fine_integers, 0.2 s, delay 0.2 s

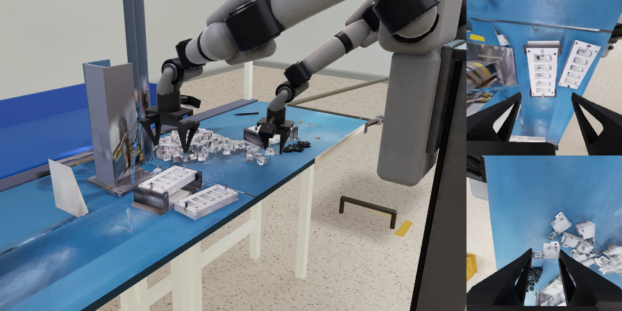R 424 -133 35, 2 0 -100, 96 28 2, 43. L 491 249 146, 0 0 -100, -99 -12 0, 89. Camera -277 1014 537, 56 -75 -36, -80 -60 1
42400,-13337,3459,18719,24989,197,4337,49079,24927,14591,-23460,20880,-8,8946

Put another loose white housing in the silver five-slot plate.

40787,-10635,5447,14093,25162,-1858,3249,49079,24927,14594,-23469,20894,-1,8929
